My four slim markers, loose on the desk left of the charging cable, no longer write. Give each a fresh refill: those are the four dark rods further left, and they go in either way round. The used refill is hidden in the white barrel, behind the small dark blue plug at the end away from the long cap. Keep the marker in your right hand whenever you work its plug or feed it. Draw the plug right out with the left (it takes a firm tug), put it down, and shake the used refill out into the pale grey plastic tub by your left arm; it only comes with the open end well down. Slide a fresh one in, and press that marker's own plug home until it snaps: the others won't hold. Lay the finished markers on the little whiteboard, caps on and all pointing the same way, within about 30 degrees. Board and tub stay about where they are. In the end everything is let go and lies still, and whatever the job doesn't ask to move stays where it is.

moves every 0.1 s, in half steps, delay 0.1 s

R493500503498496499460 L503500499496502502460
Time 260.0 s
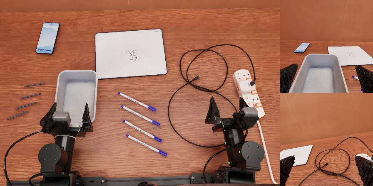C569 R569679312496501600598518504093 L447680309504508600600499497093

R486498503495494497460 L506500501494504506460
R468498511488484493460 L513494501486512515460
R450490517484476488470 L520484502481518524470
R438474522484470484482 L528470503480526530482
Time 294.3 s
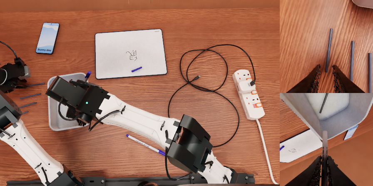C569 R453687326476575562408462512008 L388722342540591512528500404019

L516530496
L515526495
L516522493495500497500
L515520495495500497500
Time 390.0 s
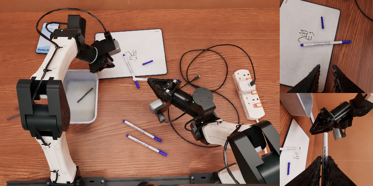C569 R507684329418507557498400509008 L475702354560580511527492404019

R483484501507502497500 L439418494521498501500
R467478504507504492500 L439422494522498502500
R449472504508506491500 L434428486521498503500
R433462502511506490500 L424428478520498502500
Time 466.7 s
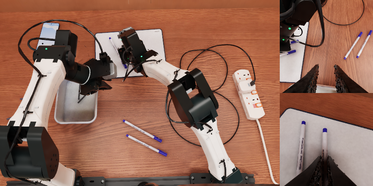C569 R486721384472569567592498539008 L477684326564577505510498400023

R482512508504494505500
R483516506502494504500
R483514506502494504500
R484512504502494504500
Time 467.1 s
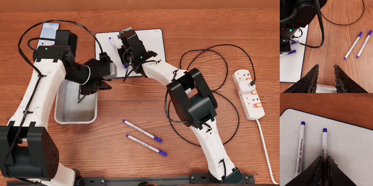C569 R486722385472568568592499539008 L477684326564577505510498400023

R483508506502494504500
R483506506502494504500
R484504504502494504500
R483504506502494504500
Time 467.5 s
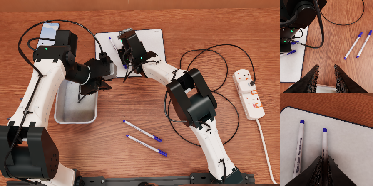C569 R486723385472568568592499539008 L477684326564577505510498400023

R484502504502494504500
R486498503
R489498503
R490498501
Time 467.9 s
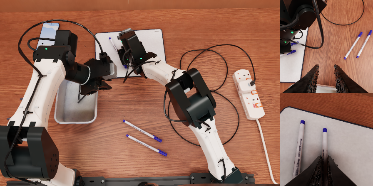C569 R485724385471567569592499540008 L477684326564577505510498400023

R492498502
R495498501
hold
hold
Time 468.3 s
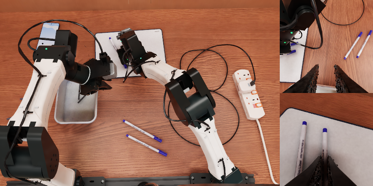C569 R484724386470566568591499541008 L477684326564577505510498400023

hold
R500498500500502500521
R500498500500502500521
R502498501500502500512
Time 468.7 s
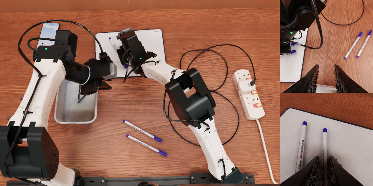C569 R484724386469566568591499541022 L477684326564577505510498400023

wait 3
R500484500502500501500
R499470502503500502500
R497428505510500506500
R495386509516500512500
R495346497525500517500
R495350497523500516500
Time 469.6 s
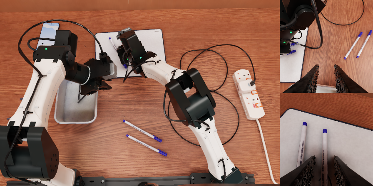C569 R484722386469565569591500541028 L477684326564577505510498400023

R499336486526500518500
R505370456519492511500
R511402430509486505500
R506422431503484502500
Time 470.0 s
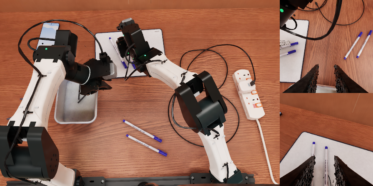C569 R485703384465556575591501542028 L477684326564577505510498400023

R504434423504480500500
R505448410503478499500
R504456414503480499500
R503454413504478500500
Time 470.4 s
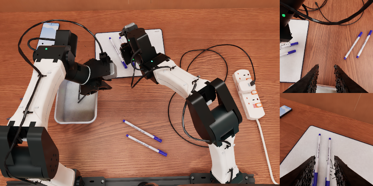C569 R487699373460558571588501548028 L477684326564577505510498400023

R505454410506478501500
R507456418506480501500
R506458415506480501500
R508464409504478500500
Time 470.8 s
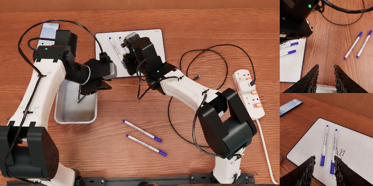C569 R489697362455560566583501555028 L477684326564577505510498400023

R508470412504480500500
R506474411504478500500
R508480405503478499500
R510484397502476501500
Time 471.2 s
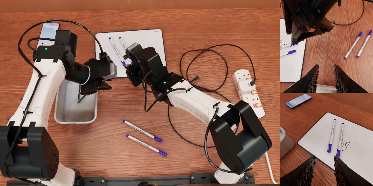C569 R491696349450561562578500562028 L477684326564577505510498400023

R506482420503480502500
R508488421503480502500
R512496414503480499500
R513502400501478498500
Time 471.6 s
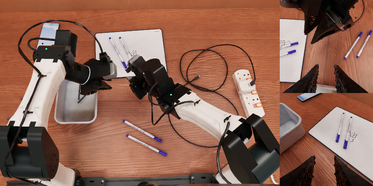C569 R493696337446563556572501569028 L477684326564577505510498400023

R507494422503482502500
R509498422503482502500
R513510415503480499500
R513514403501478498500
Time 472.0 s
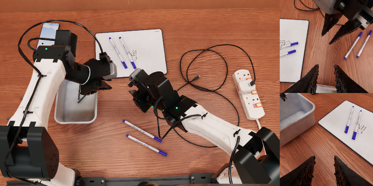C569 R495698326442564551567501575028 L477684326564577505510498400023

R509504426502482501500
R509510426502482501500
R513520419502480501500
R516530407500478500500
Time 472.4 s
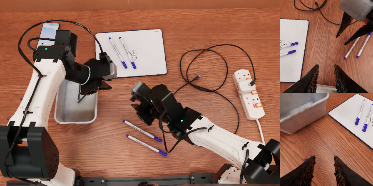C569 R496702314439565545560501580028 L477684326564577505510498400023

R511518430502482501500
R509522438502484501500
R510526441503484502500
R512534437502484501500
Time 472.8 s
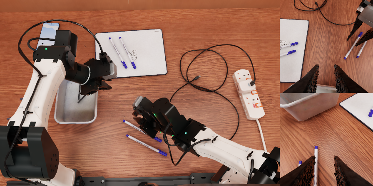C569 R498706304437567540554501584028 L477684326564577505510498400023

R511534453502488501500
R508530467502492501500
R507530476502494501500
R509536477
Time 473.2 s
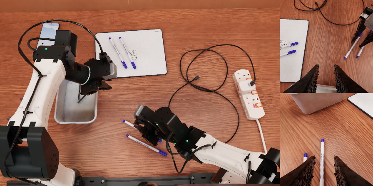C569 R498711300434565538550500587028 L477684326564577505510498400023

R512534477
R511528478
R510526480
R510526483
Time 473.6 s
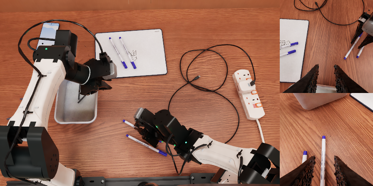C569 R498714299434566537549500587028 L477684326564577505510498400023

R510528483
R510522483
R510516483
R510510483
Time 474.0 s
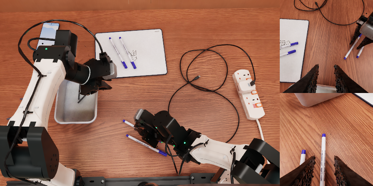C569 R498717298434566537549500587028 L477684326564577505510498400023

R509508485
R509508485
R507504488
R503498495
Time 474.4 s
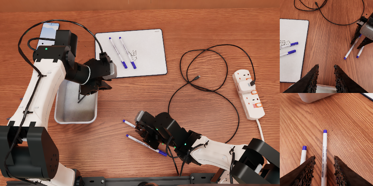C569 R499719297435567536549501587028 L477684326564577505510498400023

R501494498
R500492500
R500492500
R498496499
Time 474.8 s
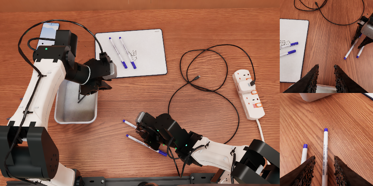C569 R500719296434566536548500588028 L477684326564577505510498400023

hold
hold
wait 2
R495512504
R491522507498502499500
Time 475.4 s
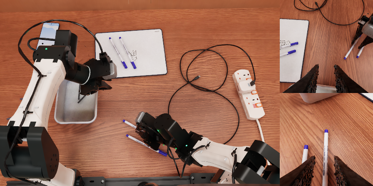C569 R499718297434565536548500588028 L477684326564577505510498400023

R492526505
R496530502496504495500
R496522507
R498526508
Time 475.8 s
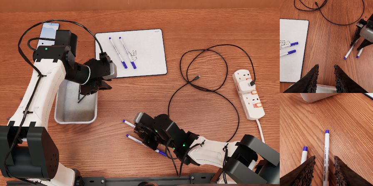C569 R497720297433565536547500588028 L477684326564577505510498400023

R501526505497506498500
R502528504497506498500
R503530502496506495500
R506530501496506495500
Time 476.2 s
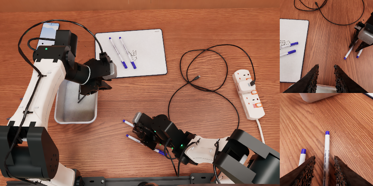C569 R496722297432564536547500588028 L477684326564577505510498400023

R508522502496506495500
R508516502495506497500
R508514502495506497500
R508514502495506497500
